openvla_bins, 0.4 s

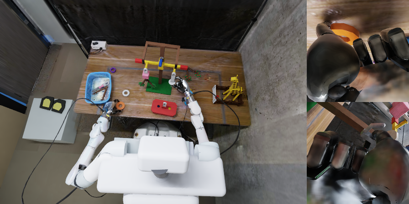R 141 -157 1199, -96 -28 2, -27 89 -37, 11, tips -24 -151 235, -24 -169 236, -7 -144 142, 13 -145 137, 32 -150 128. L -284 41 1324, 45 11 88, -44 -83 33, 68, tips -41 131 234, -43 214 235, -12 152 144, 5 158 133, 24 163 123. Camera 1254, 0 -36 -93

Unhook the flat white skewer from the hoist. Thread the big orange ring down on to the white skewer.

128 127 126 128 129 128 0 128 128 128 128 128 128 128 128 128 128 128 128 128 128 128 129 126 121 127 128 128 66 128 128 128 128 128 128 128 128 128 128 128 128 128 128 128
